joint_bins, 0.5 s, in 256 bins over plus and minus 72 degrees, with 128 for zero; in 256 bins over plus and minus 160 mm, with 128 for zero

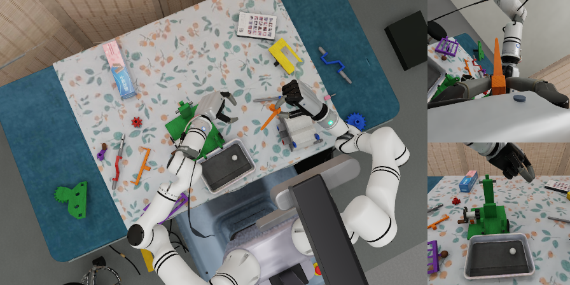R joints 28 -93 10 -55 -103 104 52, 365 -185 301, 4 100 -8, 60 4 80, 14, tips -11 77 128, -9 117 134, -17 87 82, -34 86 77, -53 91 74. L joints -58 -106 -75 -81 -49 41 -237, 432 -89 197, -46 -67 -59, 89 -37 -27, 44, tips -5 62 135, -4 128 143, 7 85 85, 25 87 81, 44 93 78. Camera 255 77 1385, 10 -5 -99, -44 -90 0

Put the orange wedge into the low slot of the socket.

127 130 130 125 133 133 164 0 128 128 128 128 128 128 128 128 128 128 128 128 128 128 128 127 129 126 131 118 128 131 92 128 128 128 128 128 128 128 128 128 128 128 128 128 128 128
